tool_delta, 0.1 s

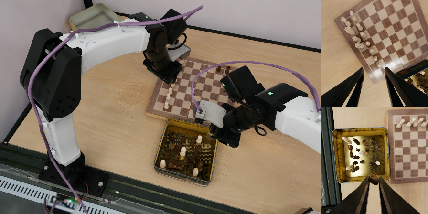R 148 609 288, -35 93 14, 33 -2 94, 17. L 25 605 486, 22 95 20, 72 -2 -69, 41. Camera 725, 0 85 52, 100 0 0

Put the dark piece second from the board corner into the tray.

R498466511506502495483 L536461506506503490501
